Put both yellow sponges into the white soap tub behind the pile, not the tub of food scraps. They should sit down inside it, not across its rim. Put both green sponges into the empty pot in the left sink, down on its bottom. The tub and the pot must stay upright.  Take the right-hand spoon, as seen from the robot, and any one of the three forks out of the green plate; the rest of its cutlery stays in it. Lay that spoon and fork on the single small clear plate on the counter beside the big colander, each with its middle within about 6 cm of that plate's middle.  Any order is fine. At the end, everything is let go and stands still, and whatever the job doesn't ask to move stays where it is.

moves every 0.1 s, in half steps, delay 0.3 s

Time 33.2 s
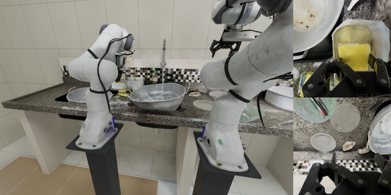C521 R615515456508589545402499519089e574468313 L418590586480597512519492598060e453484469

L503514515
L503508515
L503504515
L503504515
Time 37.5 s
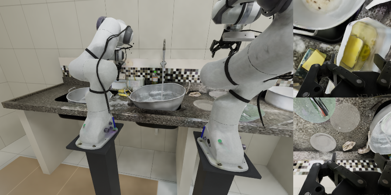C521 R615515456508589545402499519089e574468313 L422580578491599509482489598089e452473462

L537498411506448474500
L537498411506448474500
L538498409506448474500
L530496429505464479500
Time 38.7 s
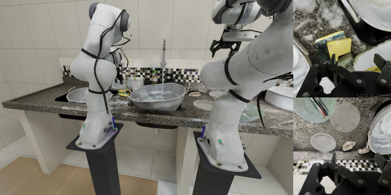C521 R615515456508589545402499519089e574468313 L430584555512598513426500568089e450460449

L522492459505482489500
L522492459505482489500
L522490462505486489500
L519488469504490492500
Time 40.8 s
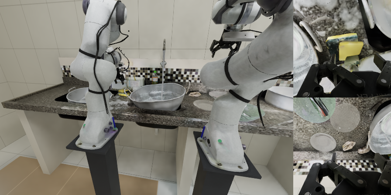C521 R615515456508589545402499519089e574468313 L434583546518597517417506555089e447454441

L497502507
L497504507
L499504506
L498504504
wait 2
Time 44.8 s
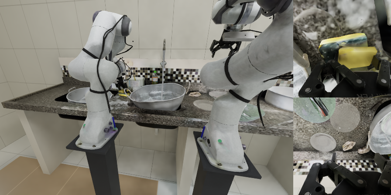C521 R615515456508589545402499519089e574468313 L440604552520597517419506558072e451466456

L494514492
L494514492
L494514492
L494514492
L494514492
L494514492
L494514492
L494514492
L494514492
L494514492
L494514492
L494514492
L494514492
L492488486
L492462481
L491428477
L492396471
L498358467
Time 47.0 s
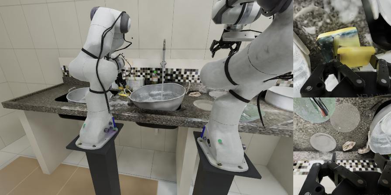C521 R615515456508589545402499519089e574468313 L437592555517597519419503559068e450461451

L504490455493498500500
L503498460494498502500
L501494467
L501488474
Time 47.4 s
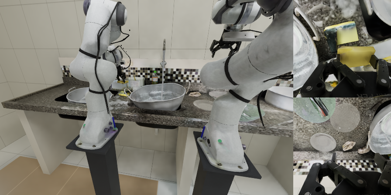C521 R615515456508589545402499519089e574468313 L438579553519596519419504559068e447455443

L502484482
L502486489
L500490493
hold
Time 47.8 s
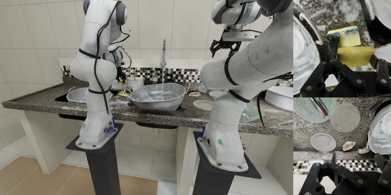C521 R615515456508589545402499519089e574468313 L438580550517597517419504558068e447454442

hold
L499504506
L499506506
L499504506
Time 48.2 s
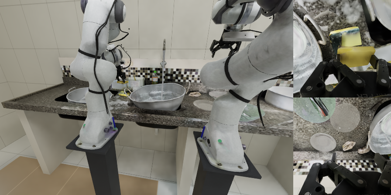C521 R615515456508589545402499519089e574468313 L438578548518597517419505558068e446452439

L499504506
L499504506
L499504506
L499504506
L499504506
L499504506
L499504506
L499504506
L499502506
L499502506
L499500506
L498500504
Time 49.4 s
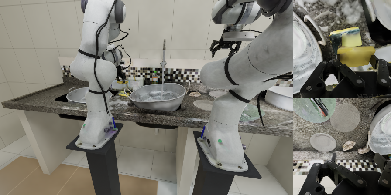C521 R615515456508589545402499519089e574468313 L438578548518597517419505558068e446453439

hold
hold
hold
hold
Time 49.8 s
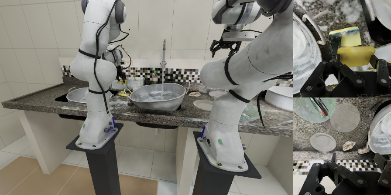C521 R615515456508589545402499519089e574468313 L438579549518597517419505558068e446453440

hold
hold
hold
hold
L486496525497490502500
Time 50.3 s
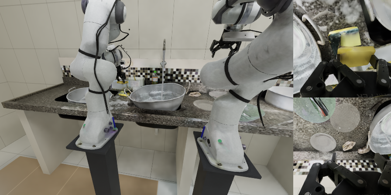C521 R615515456508589545402499519089e574468313 L438579549518597517419505558068e446453440

L470494551492480506500
L461496565487476507500
L450498578487472509500
L444502587485470511500
L447504583487472512500
L446502586485472513500
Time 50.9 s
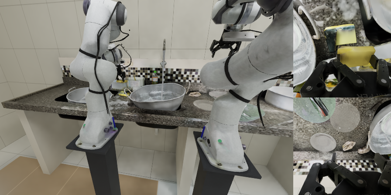C521 R615515456508589545402499519089e574468313 L435577555516597516414505550068e447455444

L444500587485470513500
L447498583485472513500
L445506584485470513500
L444514587485470513500
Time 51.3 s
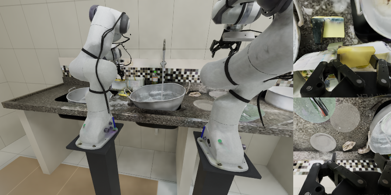C521 R615515456508589545402499519089e574468313 L428577566510599512407505536068e449463453

L456514569487478512500
L469534549493488510500
L482546530496494508500
L493542515496498505500
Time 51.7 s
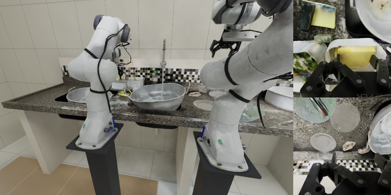C521 R615515456508589545402499519089e574468313 L421577577505600506402503521068e449473463

L500536510
L503528510
L501524512
L501520509
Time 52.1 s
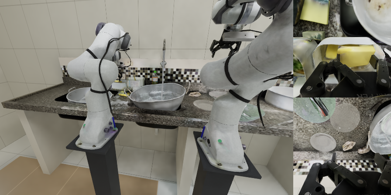C521 R615515456508589545402499519089e574468313 L418585581501600502401501517068e448482469

L500518507
L500518507
L500518507
L501518509
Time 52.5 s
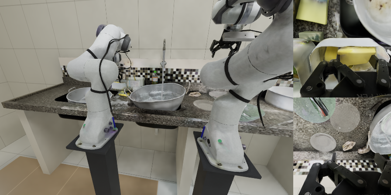C521 R615515456508589545402499519089e574468313 L418589581501600502402501517068e448484470

L501516509
L501510509
L501504509
L504500509
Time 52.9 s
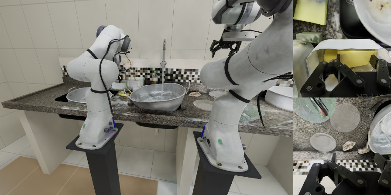C521 R615515456508589545402499519089e574468313 L418592581501600502402500517068e448485471

L504498509
L503498510
L504498509
L503498508
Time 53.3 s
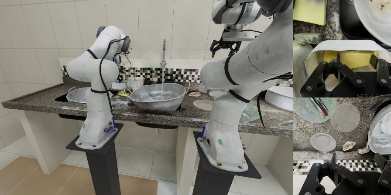C521 R615515456508589545402499519089e574468313 L417593581501600502402500517068e448486471

L501498504
hold
hold
hold
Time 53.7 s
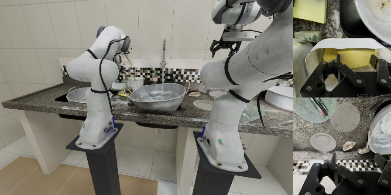C521 R615515456508589545402499519089e574468313 L418593582501600503401501517068e448486471

hold
L499500498501500502515
L499500498501500502515
L500500497500500500515
L502500496
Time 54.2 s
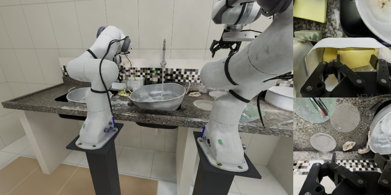C521 R615515456508589545402499519089e574468313 L418593582501600503401501517068e448486471

L502502496
L502502496
L502500496
L502500496
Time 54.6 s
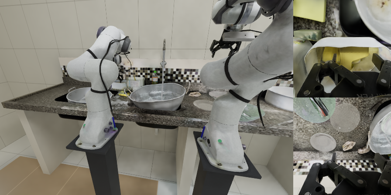C521 R615515456508589545402499519089e574468313 L418593583501600504401500517083e448486471

hold
hold
hold
L499500496
L499500496
L499500496
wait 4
L502456499
L502414499
L524390478498504501500
L544378458496506501500
L560410437494508502500
L567448419492508503500
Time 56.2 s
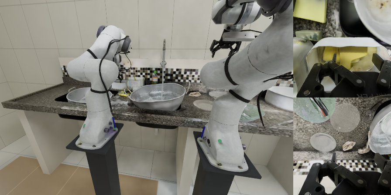C521 R615515456508589545402499519089e574468313 L418589582501600503401500517083e448484470

L564480414494506505500
L561500414492508506472
L558506416495508506472
L554506424495510506472
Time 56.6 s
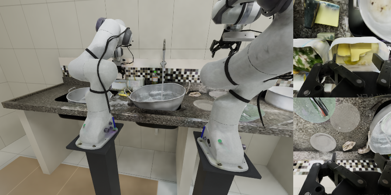C521 R615515456508589545402499519089e574468313 L427576576502600501402502520083e451475464

L554506424495510506488
L553504427496510505500
L551502434497510507500
L535496450499508506500
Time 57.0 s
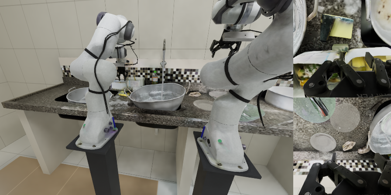C521 R615515456508589545402499519089e574468313 L437578565501600496403502524055e455469457

L531494458501506504500
L524494465502506503500
L522494469502506503500
L522494472502506503500
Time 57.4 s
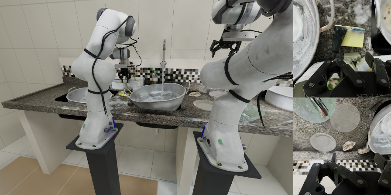C521 R615515456508589545402499519089e574468313 L445581556499600492404502528055e458465452

L520492476502504503500
L516490481502504503500
L514488485504504505500
L513488488504504505500
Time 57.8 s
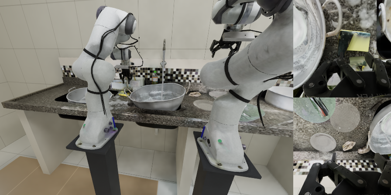C521 R615515456508589545402499519089e574468313 L449582551499600491404502529055e459463450

L513490488504504505500
L513490488502504503500
L510488493504504502500
L505486496505504504500
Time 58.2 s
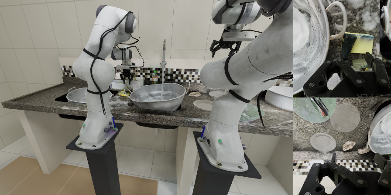C521 R615515456508589545402499519089e574468313 L451583549499599490405502530055e459462449

L502486499505504504500
L500484500505502504500
L501484502505502504500
L501486502505502504500
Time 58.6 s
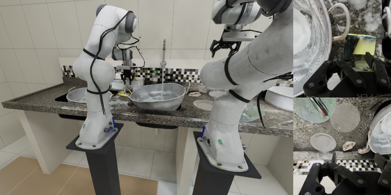C521 R615515456508589545402499519089e574468313 L452583547499599489405502531055e459462448

L503486500
L502490499
L497496500
L496500501
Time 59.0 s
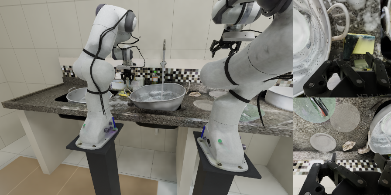C521 R615515456508589545402499519089e574468313 L452582548497600491405500531055e459461447

L494504502
L497504502
L500504503
L501502504
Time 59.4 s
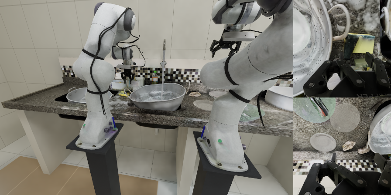C521 R615515456508589545402499519089e574468313 L453581547497600492405500532055e458460446

L501502504
L500502503
L500502503
L498502504
L498502504
L498502504
L500502503
L500502503
L500502503
L500502503
L500502503
L501532504500506500500
L502560506500510500500
L501560504500510500500
L501568502499506498500
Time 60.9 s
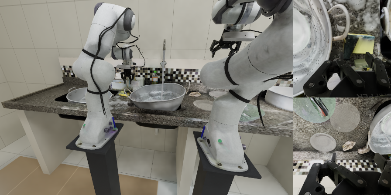C521 R615515456508589545402499519089e574468313 L452581547497600492405500532055e458460446

L502564499
L504546499
L506540498500502493500
L506534498500502493500
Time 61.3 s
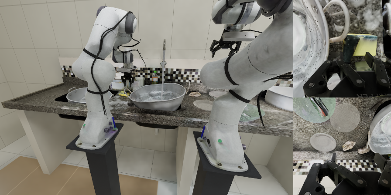C521 R615515456508589545402499519089e574468313 L452590547494600492406498534055e459463450

L507524500500502493500
L506524498500502493500
L509524499500502493500
L509524499501502492500
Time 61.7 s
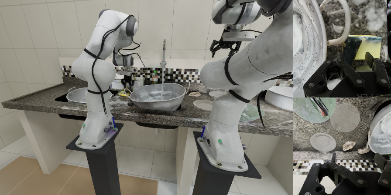C521 R615515456508589545402499519089e574468313 L451596547494599491406497535055e460466452

L509524499501500492500
L506524498500500493500
L505522496501500494500
L506520498501502494500
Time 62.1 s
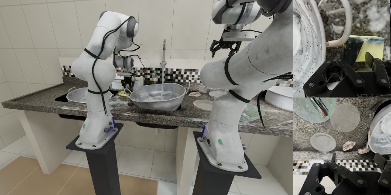C521 R615515456508589545402499519089e574468313 L451599547494599491406497535055e461467454

L509514499500502493500
L509508499500502493500
L509504499501500492500
L507502500501500492500
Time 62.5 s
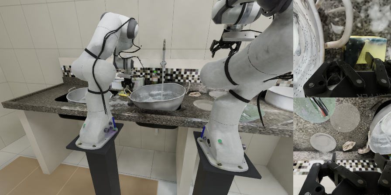C521 R615515456508589545402499519089e574468313 L451602547493599491406497535055e461469455

L507502500501500492500
L508502497500502493500
L506502498
L503500498
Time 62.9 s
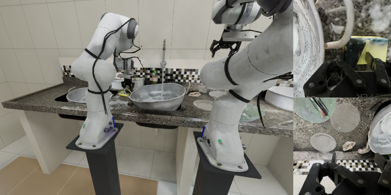C521 R615515456508589545402499519089e574468313 L451603547494599491406498535055e461469455

hold
hold
hold
L500500497500500500460
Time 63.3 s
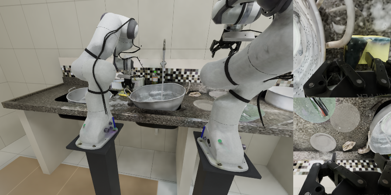C521 R615515456508589545402499519089e574468313 L452603547497600491407500536055e461469455

L500500497500500500460
L500500497500500500460
L500500497500500500462
L500500497500500500471
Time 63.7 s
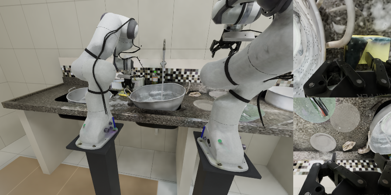C521 R615515456508589545402499519089e574468313 L452603547497600491407500536047e461469455

L500500497500500500472
L500500497500500500472
hold
hold
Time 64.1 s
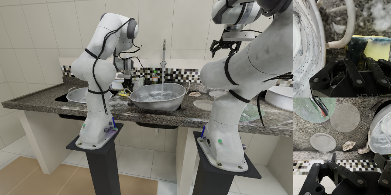C521 R615515456508589545402499519089e574468313 L452603547497600491407500536029e461469455

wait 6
L486480498
L472464498
L458446496
L448434493
L447424489
L449416485
L455398483
L461380484
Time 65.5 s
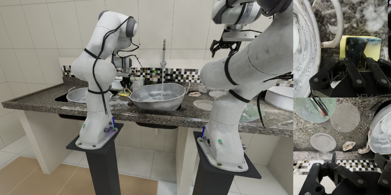C521 R615515456508589545402499519089e574468313 L448598548498600493406500535029e459466453

L474406484
L482436486
L489470488
L489492488497498507490
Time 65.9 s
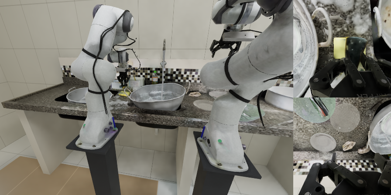C521 R615515456508589545402499519089e574468313 L442585547498600493407501536029e454461449

L489498491496498508490
L488496494497498507490
L493494497497498507490
L497494500
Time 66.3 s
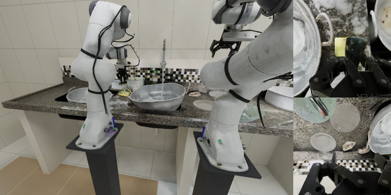C521 R615515456508589545402499519089e574468313 L441580546500600493407502536029e452458445

L500494500
L500494503
L498494504
L498494504
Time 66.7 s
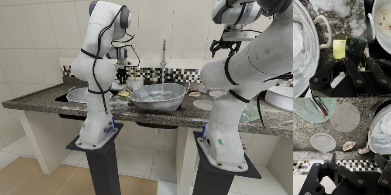C521 R615515456508589545402499519089e574468313 L440580545497600492407500536029e452458445

L498494504
L500496503
hold
hold
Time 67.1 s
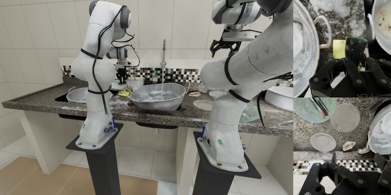C521 R615515456508589545402499519089e574468313 L440579545496600491406500535029e452458445

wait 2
L471506501
L442510502
L415516505
L422518505
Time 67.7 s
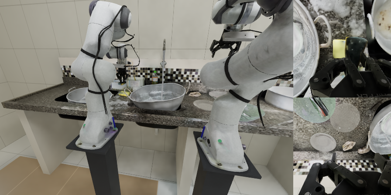C521 R615515456508589545402499519089e574468313 L440579546496600491406500535029e452458445

L417524505
L416528507
L410532508
L427530511
